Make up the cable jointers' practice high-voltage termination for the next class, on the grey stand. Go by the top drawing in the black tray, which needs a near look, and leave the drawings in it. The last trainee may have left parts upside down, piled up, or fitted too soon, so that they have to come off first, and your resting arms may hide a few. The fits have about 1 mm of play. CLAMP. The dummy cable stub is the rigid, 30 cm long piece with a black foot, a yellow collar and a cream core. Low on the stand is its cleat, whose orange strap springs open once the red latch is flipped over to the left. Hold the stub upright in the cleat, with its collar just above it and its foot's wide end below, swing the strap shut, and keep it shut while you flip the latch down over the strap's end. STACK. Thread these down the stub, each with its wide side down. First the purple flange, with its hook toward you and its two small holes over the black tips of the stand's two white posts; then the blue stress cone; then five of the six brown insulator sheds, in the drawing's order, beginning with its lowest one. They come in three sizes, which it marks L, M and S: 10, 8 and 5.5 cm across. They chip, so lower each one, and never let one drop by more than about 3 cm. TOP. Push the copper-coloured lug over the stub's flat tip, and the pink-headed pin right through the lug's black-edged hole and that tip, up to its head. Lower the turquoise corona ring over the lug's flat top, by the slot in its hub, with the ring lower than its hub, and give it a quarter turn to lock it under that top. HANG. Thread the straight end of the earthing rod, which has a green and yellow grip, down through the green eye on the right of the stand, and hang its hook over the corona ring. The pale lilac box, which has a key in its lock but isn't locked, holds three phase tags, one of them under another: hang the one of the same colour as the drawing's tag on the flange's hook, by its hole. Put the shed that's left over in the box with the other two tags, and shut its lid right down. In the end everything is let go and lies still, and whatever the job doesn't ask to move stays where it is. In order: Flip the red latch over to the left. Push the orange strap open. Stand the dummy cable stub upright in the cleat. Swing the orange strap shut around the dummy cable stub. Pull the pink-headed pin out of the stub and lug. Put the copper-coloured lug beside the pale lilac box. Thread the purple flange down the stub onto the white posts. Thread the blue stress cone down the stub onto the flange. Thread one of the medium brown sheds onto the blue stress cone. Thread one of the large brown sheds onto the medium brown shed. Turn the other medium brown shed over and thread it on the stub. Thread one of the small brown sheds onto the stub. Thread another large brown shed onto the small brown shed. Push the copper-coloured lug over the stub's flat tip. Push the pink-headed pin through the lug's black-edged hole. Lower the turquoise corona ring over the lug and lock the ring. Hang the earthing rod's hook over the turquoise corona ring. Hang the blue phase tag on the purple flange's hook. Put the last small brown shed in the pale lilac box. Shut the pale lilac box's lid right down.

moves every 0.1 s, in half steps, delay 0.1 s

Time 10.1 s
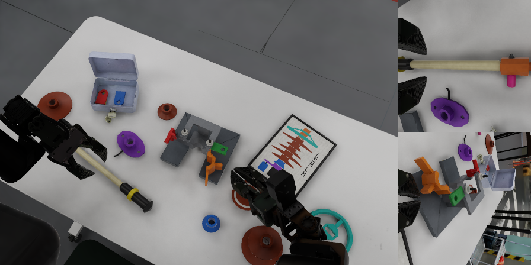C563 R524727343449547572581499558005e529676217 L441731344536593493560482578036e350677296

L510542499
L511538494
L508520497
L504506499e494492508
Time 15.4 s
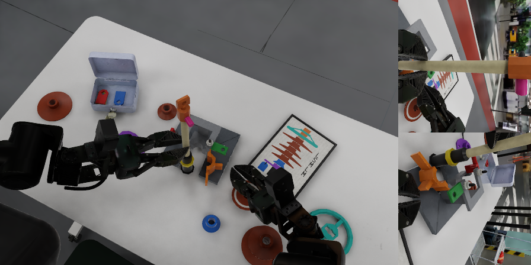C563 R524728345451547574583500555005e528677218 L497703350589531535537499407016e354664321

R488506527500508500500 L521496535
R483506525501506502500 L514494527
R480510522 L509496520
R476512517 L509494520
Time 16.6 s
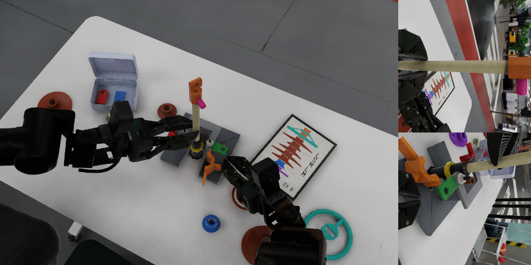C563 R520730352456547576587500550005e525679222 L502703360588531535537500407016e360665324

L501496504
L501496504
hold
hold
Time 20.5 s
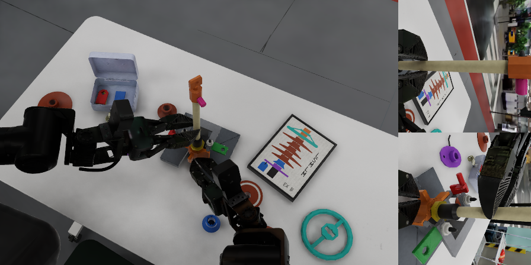C563 R500730351455547576586500550004e518683218 L502702360588531535537500407016e361665324

hold
R503502501
hold
R499502503
hold
R497500503
R494500502
R494500502
R492500503
R492500503 L499500498502500499519
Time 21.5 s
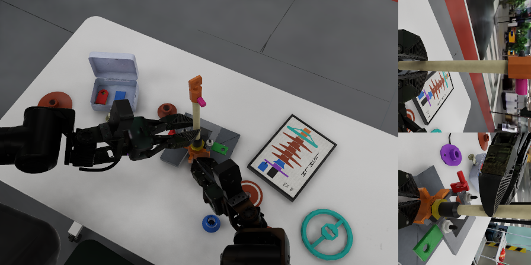C563 R501730351456547576587500550004e518683218 L502702360588531535537500407016e361665324

R492500501 L499500498502500499519
R494500500 L499504498500500500516
R494500500 L499504498498500501506
R494500500 L499504498
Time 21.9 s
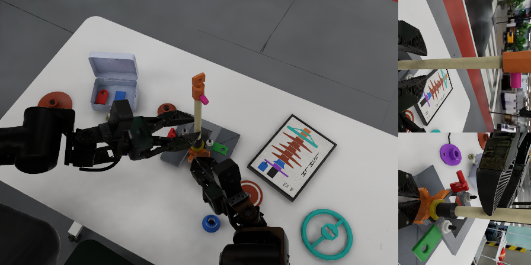C563 R500730352456547577587500550004e518683218 L502702360589530535537500407033e360665324

R494500500
R494500500
R496500499
R496500499
R497500497
L473492488
R499500496 L446484479
R499500496 L428492475496488508492
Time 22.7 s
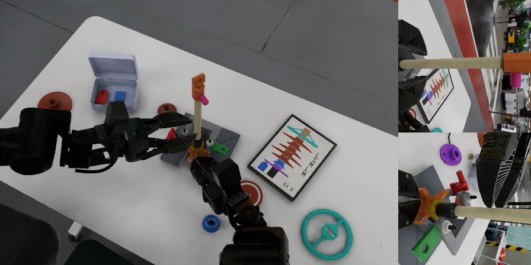C563 R500730352456547577587500550004e518683218 L498701359589530535537500407034e357663323

R499500496 L422504472493476515492
R499500496 L432522469488468519481
L439538477486462522485
L448554497490474514484
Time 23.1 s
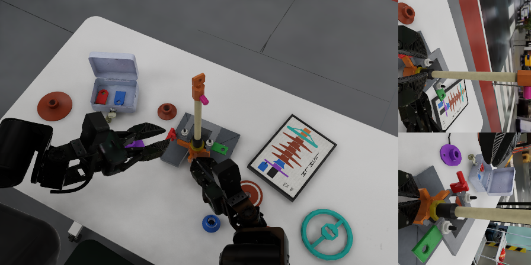C563 R500730352456547576587500550004e518683218 L482705355574544551556500417020e349660321

L452566519494484506490
L452570534496490508488e484506478
L467556526498498505493
L484526520
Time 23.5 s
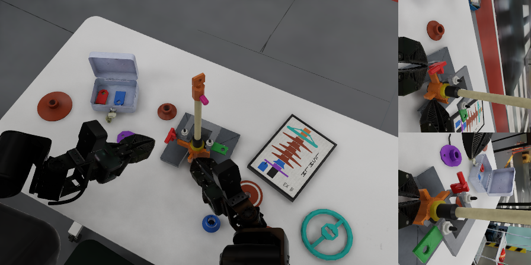C563 R500730351455547576586500550004e518683218 L473717358566550556564500423001e347662317

L493508509
hold
hold
R501500502
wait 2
R499500503
hold
L510512516
L517524530
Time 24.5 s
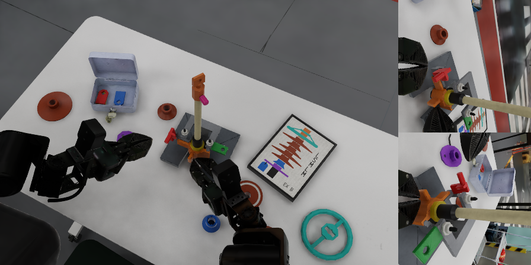C563 R500730351456547576586500550004e518683218 L472720360566550556565500424000e347663317

L523518530
L528508520
R501500502 L531496504
L530488494
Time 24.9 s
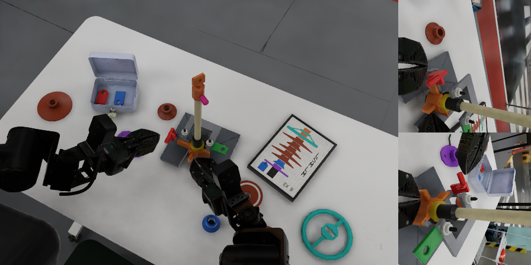C563 R500730351456547576587500550004e518683218 L477723365566550556565500424000e352666317

R500498500 L532486489
L535488486
L535494484
L535498484
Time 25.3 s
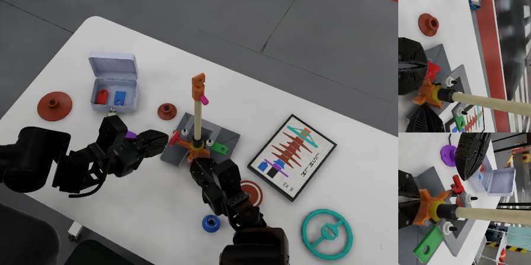C563 R500731351456547576587500550004e518683218 L483721362566550556565500424000e357668318

L531508487
L528514490
R502498499 L515512495
L506504498
